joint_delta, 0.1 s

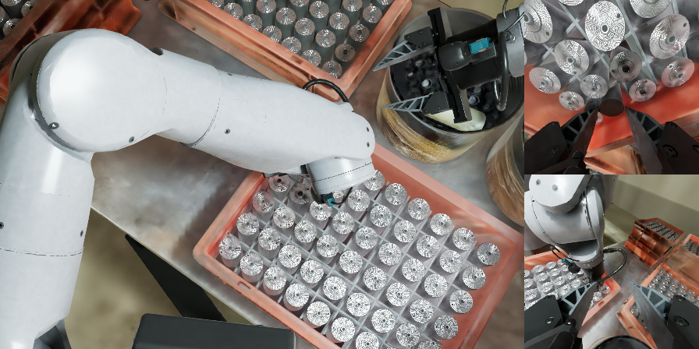R joints 35 -39 -55 -80 75 -30 72, 418 -156 304, -12 80 -59, 92 31 24, 48. L joints -18 -96 39 -92 -20 26 -54, 383 -52 103, 28 13 -95, -44 90 0, 40. Camera 69 -32 999, 29 3 -96, 11 -99 0

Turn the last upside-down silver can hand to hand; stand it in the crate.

R500500500500500500500499 L507497504505502502504499
